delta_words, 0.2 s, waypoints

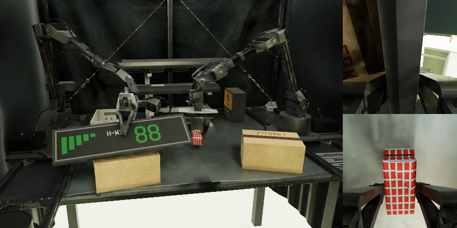R 99 413 1056, -1 100 -2, 100 1 -3, 38. L -144 315 810, 10 57 -81, 10 -82 -57, 30. Camera 459, 0 29 96, 100 0 0

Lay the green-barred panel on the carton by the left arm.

R right 7 down 14 near 1 tipaway 1 tipright 1 close 38 L left 2 down 9 near 1 tipnear 1 ccw 1 tipleft 2 close 30
